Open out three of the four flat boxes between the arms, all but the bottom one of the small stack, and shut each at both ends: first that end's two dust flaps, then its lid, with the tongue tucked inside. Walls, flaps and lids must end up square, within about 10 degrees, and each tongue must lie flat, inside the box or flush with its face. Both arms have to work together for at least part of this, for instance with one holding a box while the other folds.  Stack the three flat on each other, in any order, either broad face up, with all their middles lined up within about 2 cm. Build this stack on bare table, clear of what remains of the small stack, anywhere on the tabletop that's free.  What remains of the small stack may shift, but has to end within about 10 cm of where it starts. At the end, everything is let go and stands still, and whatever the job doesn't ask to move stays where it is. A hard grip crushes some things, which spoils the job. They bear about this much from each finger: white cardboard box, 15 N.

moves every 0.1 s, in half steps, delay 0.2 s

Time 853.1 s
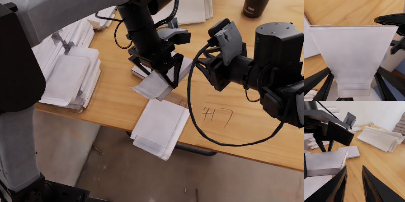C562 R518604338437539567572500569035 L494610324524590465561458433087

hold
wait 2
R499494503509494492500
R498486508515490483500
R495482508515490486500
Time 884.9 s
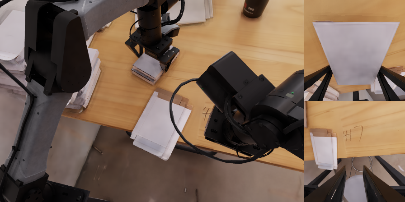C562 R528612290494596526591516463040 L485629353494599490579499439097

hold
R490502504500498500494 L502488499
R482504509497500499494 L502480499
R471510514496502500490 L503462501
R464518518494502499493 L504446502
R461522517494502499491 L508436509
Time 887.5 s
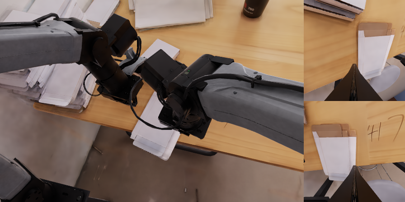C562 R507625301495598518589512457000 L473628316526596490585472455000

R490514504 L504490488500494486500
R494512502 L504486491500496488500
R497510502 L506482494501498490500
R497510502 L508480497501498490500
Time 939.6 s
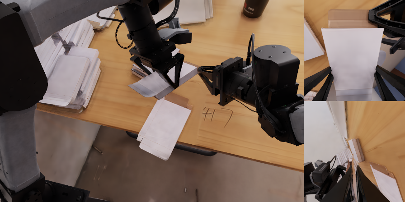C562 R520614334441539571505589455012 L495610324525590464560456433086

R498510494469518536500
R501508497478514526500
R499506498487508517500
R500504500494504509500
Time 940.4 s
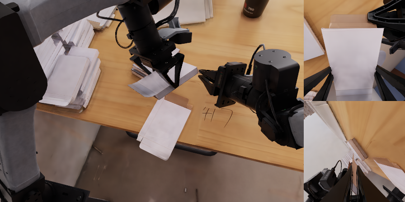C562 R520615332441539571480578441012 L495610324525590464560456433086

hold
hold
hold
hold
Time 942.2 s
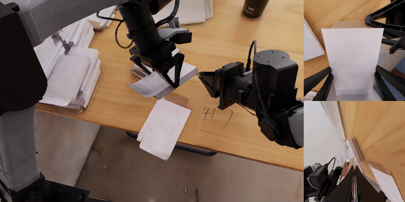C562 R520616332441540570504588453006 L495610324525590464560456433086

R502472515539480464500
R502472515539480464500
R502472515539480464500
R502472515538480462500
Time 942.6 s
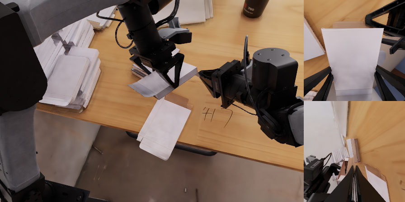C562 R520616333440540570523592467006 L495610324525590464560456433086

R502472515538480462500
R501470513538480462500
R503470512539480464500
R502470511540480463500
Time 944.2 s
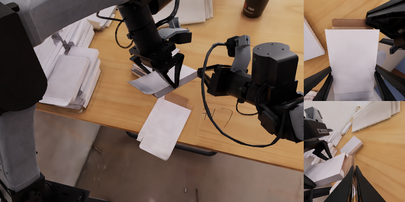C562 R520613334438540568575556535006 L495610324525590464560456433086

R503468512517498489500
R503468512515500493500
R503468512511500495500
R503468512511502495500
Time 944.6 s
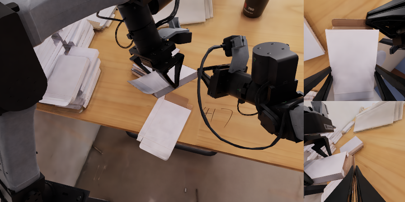C562 R519613334438540567577548543006 L495610324525590464560456433086

R501468513511502498500
R500472512509502499500
R500478507506502501500
R498484504 L497502502
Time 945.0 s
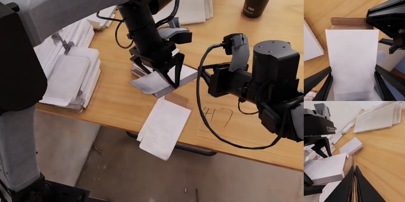C562 R520611335439540568578545543006 L495610324526589463560455433086

R497490499 L497502502
R497496499 L497502502
L497502502
L497502502
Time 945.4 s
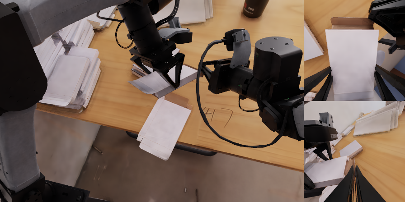C562 R520609336440538570578544544006 L495610324526589463560455434086

L497502502
R501498502508494495500
R503494505517490489500
R512498511523484481517
R517504515527482476517
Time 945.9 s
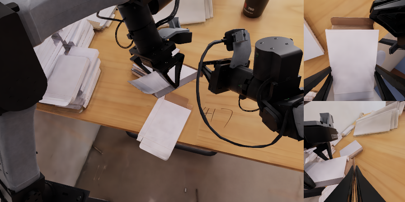C562 R520608336439537570579542546006 L495610324525590464560456433086

R527510521521484477522
R526522519514488481515
R517530513506490487507
R507546500499492491500
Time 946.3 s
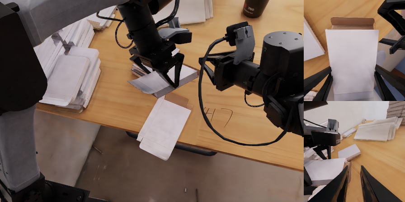C562 R523605339439534571579529554032 L495610324525590464560456433086

R504548495497494495500
R504544495498494497500
R505552490493496497500
R505558485491496496500
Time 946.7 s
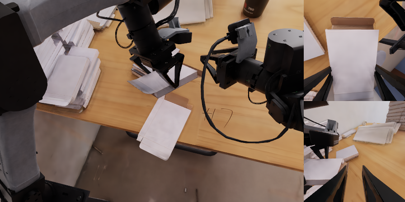C562 R524605340438532571578524557036 L495610324525590464560456433086

R505562482491498496500
R506568480489498498500
R506574475488498496500
R507572477485498495500
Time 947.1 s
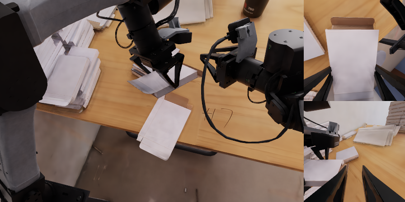C562 R524604341438530572578522558036 L495610324525590464560456433086

R506564480485498495500
R505558482488498496500
R504558481488498496500
R504560481488498496500
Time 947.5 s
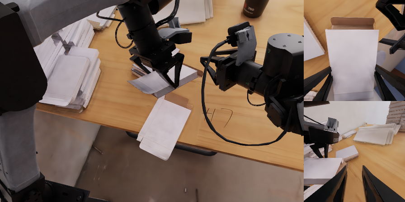C562 R524606340438530572578523558036 L495610324525590464560456433086

R504560481488498496500
R505548485488498496500
R502524492494498499500
R501506497
R502506496
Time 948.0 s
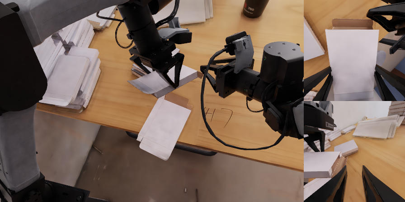C562 R524613338438535570578524557036 L495610324525590464560456433086

R502504499
hold
hold
hold
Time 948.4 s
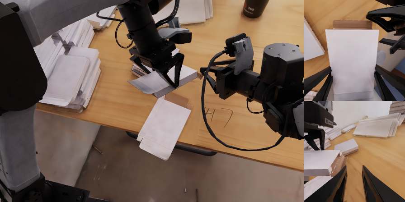C562 R524614337437536569578525558036 L495610324525590464560456433086

hold
R500498500
R498498501
R497496499
R497494499
R497494499
R497494499
R497494499
R497494499
R497494499
R497494499
R498494501
R501494502
R501494502
R501494502
R501494502
R501494502
R501494502
R498494501
R497494499
R497492499
R496494498
R496496498
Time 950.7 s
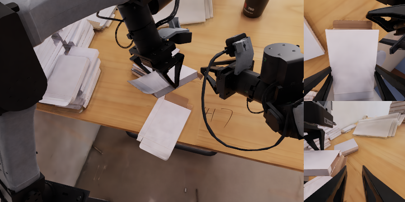C562 R524614337438536570578524558036 L495610324525590464560456433086

R496498498
R496500498
R495500496
R496500498
R496500498
R496500498
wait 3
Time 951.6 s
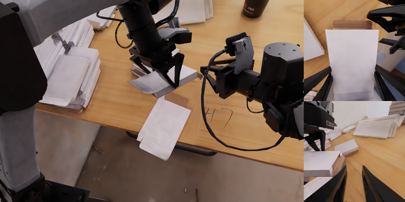C562 R524613337438535570578524558036 L495610324525590464560456433086

hold
R505502504
R510504508
R513508509
R514512508
R511520502
R512524500
R511530498
R508532497
R505530497
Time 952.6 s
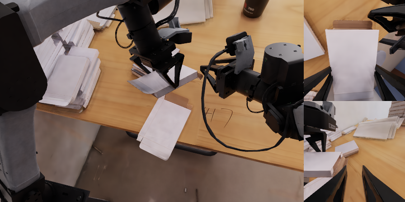C562 R524612337437534570578524558036 L495610324525590464560456433086

R504530495
R501526494494500499500
R501524497
R502520499
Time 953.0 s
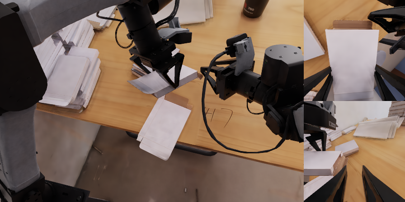C562 R524613337437534570578524558036 L495610324525590464560456433086

R502518499
R500516500
R500516500
R500516500
R500516500
R500516500
R500516500
R500516500
R500516500
R500512500
R500506500
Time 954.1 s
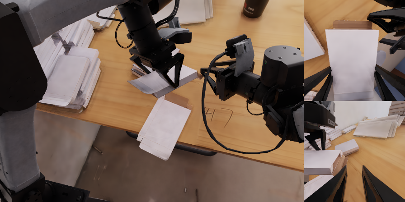C562 R524614337438534570578524558036 L495610324525590464560456433086

hold
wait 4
R504504502492504510500
R508508502484510520500
R509514499475514528500
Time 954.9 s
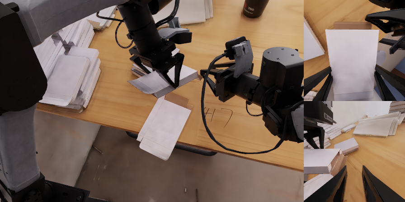C562 R524615337438535570578525557036 L495610324525590464560456433086

R510518496473516532500
R509520492469516534500
R507522489468516532500
R504514491476512525500
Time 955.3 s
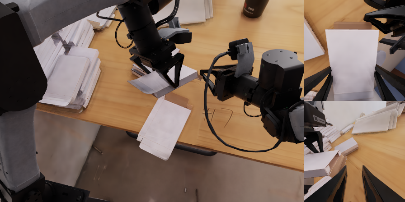C562 R524618336438535570577542548036 L495610324525590464560456433086

R502508492477512527500
R500506493476514529500
R500504493481512522500
R498500494487508513500
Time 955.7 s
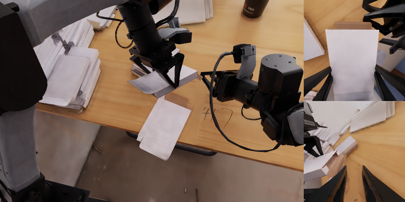C562 R525619335438535570573557536036 L495610324525590464560456433086

R497496495493504507500
R497494495
R498492497
R499490498
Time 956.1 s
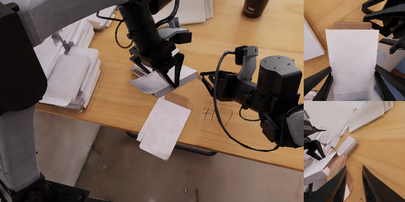C562 R524620335438535570571563531036 L495610324525590464560456433086

R499490498
R500488500
R500488500
R502486499
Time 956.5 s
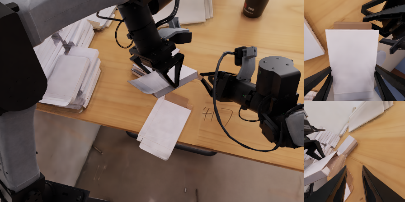C562 R524620334438536570571564530036 L495610324525590464560456433086

R502488499
R500486500
R500484500
R500486500
R500488500
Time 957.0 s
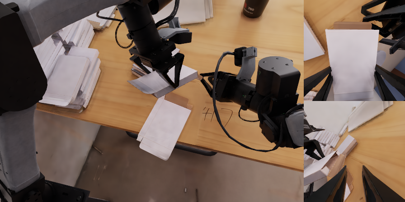C562 R524620334438536570571564529036 L495610324525590464560456433086

R500496500
hold
hold
hold
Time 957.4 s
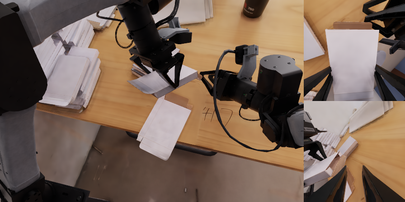C562 R524619334438535570571564530036 L495610324525590464560456433086

R504504500502498499500
R510508501501496497500
R510516496510490486500
R506524491519486478500
R498528482527480468500
R492532479530478465500
R483528477531478459500
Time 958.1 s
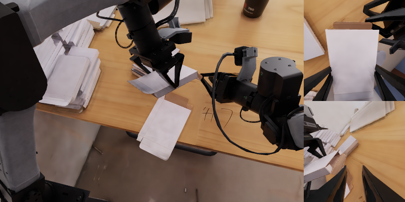C562 R524619333438534570573556538036 L495610324525590464560456433086

R477522479533478458500
R476510484534478457500
R482494495537480458500
R492484505535482461500
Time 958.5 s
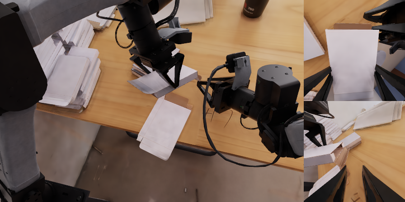C562 R521621330436535569577539551036 L495610324525590464560456433086

R499478513531484466500
R505478518522490479500
R506476525514496491500
R508474531507502503500
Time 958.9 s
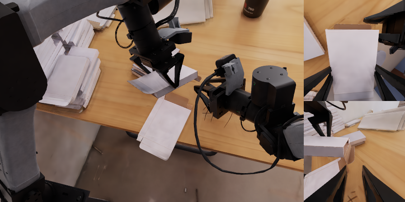C562 R520621328436539567576518563036 L495610324525590464560456433086

R508472531500506512500
R510474531495508515500
R510474531491510520500
R507472529495508518500
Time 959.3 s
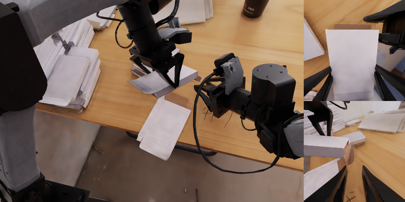C562 R520620329437539567576518562036 L495610324525590464560456433086

R504470528499504513500
R503474524501502509500
R503472524504500507500
R502472522506500506500
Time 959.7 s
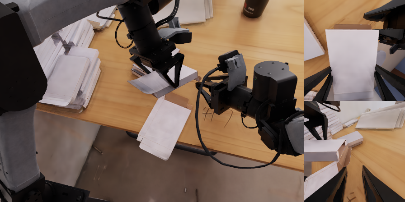C562 R521620330437539567578526557036 L495610324525590464560456433086

R502472522508500505500
R502472522508500505500
R502472522508500505500
R498474520508500505500
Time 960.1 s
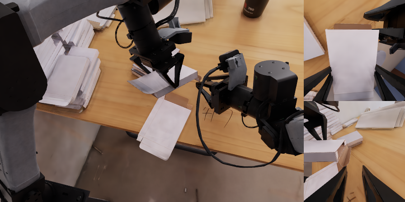C562 R521620330437539567578526557036 L495610324525590464560456433086

R498484511
R499494503
hold
hold
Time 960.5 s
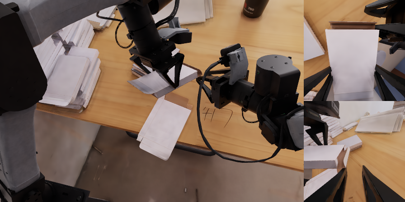C562 R521617333437536568577526558036 L495610324525590464560456433086

hold
hold
hold
hold
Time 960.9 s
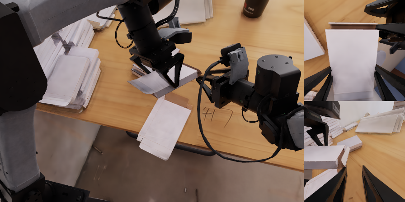C562 R521617333437536569577526558036 L495610324525590464560456433086

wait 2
R501498502499500498500
R504494502500500496500
R504490507
R504486507
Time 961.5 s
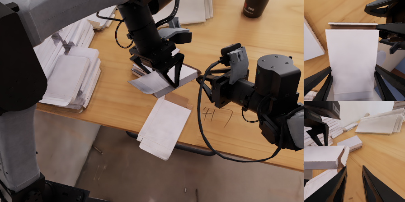C562 R521616333437536569577526558036 L495610324525590464560456433086

R503486508
R502490506
R499492503
R498492501
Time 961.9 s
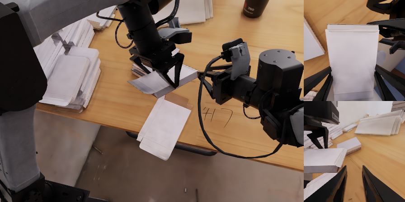C562 R522614335437536569578526557036 L495610324525590464560456433086

R497492499
R494492499
R493494497
R492496495
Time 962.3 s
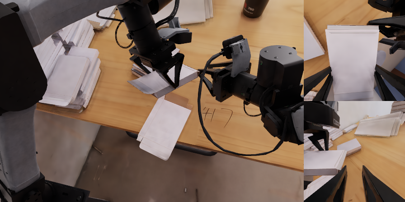C562 R522612335437536569578526557036 L495610324525590464560456433086

R492498495
R492500495
R495502496
R495504496
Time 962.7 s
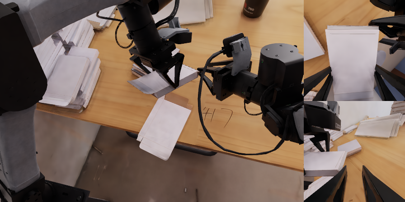C562 R522611335437535569578526557036 L495610324525590464560456433086

R495504496
R495504496
R495504496
R496502498
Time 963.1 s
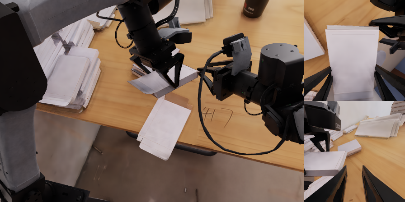C562 R522611335437536569578526557036 L495610324525590464560456433086

R497502499
hold
hold
hold
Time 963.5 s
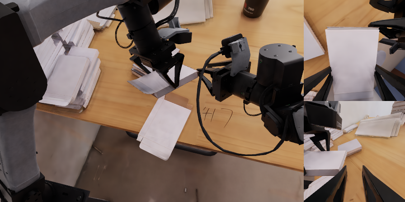C562 R521612335437537569578525557036 L495610324525590464560456433086

hold
R499500498
R498500497
hold
R498500497
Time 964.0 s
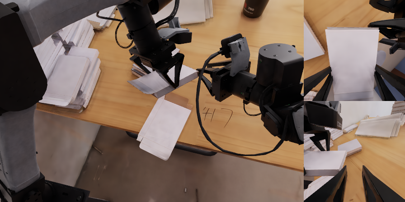C562 R521611335437537569578525558036 L495610324525590464560456433086

hold
hold
hold
hold
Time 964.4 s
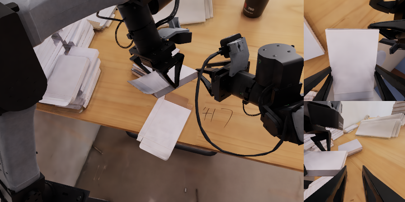C562 R521611335437536569578525558036 L495610324525590464560456433086

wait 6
R501504497
R501504497
hold
R499502498
hold
R498502497
R498502497
hold
hold
hold
